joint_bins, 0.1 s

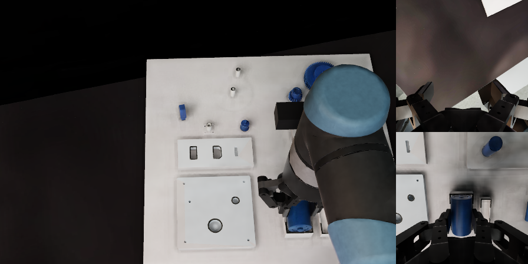R joints -191 -87 135 -138 -90 6, 403 -189 50, 0 0 -100, -29 -96 0, 31. L joints -205 -117 115 -88 -91 17, 323 246 308, -1 -2 -100, -66 -75 2, 85. Camera 186 35 789, 45 -15 -88, -32 -95 0

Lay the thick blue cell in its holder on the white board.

128 128 128 127 128 128 1 128 128 128 128 128 128 255
